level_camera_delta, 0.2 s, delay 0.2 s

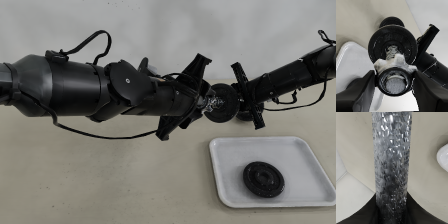R 129 373 442, -78 61 16, 27 55 -79, 22. L 62 287 356, 61 55 57, 46 -83 31, 46. Camera 487, -1 66 75, 100 2 0

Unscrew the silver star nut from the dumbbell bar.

R500500500500500500478 L498498503355371361499
